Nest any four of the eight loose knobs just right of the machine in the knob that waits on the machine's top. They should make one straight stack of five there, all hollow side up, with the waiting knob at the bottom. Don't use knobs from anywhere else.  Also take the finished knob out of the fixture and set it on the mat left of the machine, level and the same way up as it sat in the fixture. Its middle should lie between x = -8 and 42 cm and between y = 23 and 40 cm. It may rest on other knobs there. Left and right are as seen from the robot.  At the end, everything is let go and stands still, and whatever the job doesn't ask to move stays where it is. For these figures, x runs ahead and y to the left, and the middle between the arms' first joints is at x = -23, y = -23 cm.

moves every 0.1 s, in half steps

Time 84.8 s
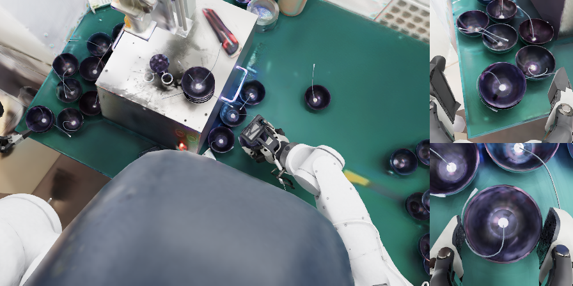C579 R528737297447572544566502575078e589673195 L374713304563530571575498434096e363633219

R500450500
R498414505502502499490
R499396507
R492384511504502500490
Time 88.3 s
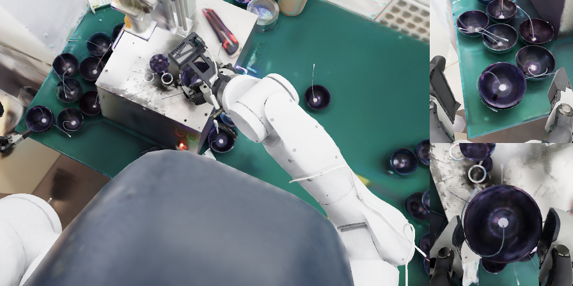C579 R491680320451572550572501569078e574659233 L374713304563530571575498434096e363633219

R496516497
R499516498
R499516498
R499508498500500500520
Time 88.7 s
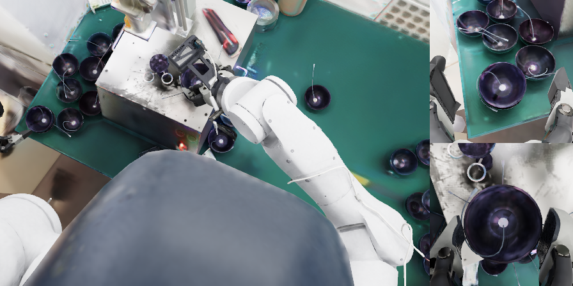C579 R491682320451572550572501569079e574660232 L374713304563530571575498434096e363633219

R499504498500500500520
R501502497500500500517
hold
hold
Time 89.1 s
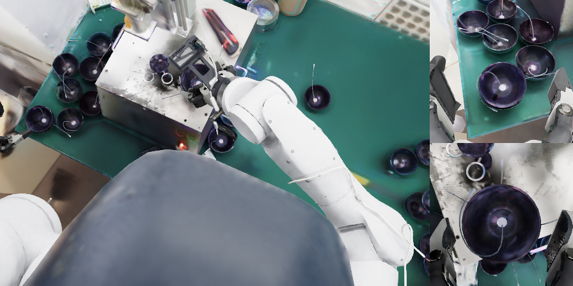C579 R491682320451572550572501569097e575660232 L374713304563530571575498434096e363633219

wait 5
R511480487
R523458476
R540430465
R551412455
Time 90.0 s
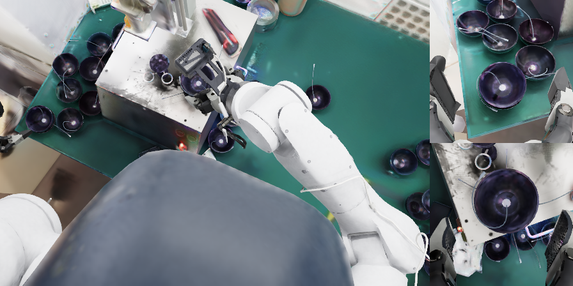C579 R496673313451572549572502569097e579658230 L374713304563530571575498434096e363633219

R550414457
R545424465
R526456481e528470494
R510482497e515478499
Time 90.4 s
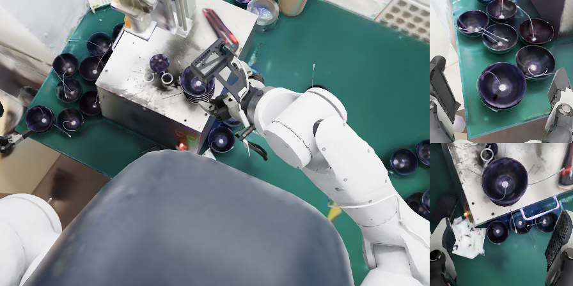C579 R503661307451571550572502569097e586653227 L374713304563530571575498434096e363633219

R504498500
hold
hold
hold
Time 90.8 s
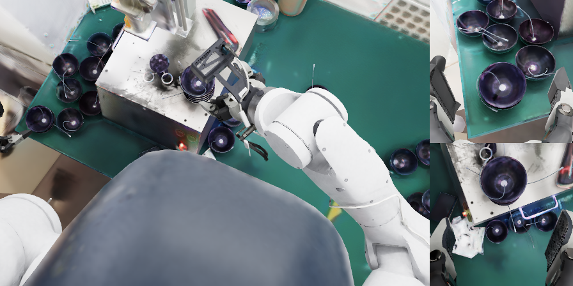C579 R503661307451572550572501569097e587653227 L374713304563530571575498434096e363633219

hold
hold
hold
hold
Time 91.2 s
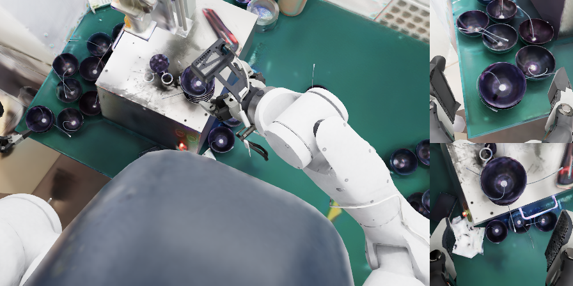C579 R503661307451571550572501569097e587652227 L374713304563530571575498434096e363633219

hold
hold
hold
hold
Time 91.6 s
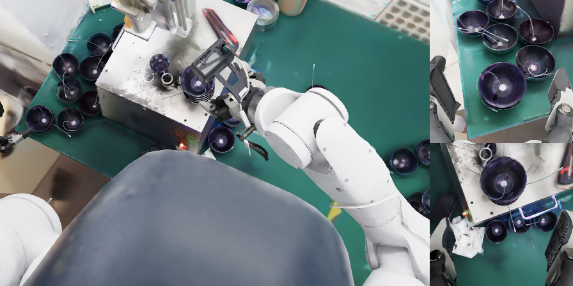C579 R503661307451571550572501569097e587652227 L374713304563530571575498434096e363633219

done
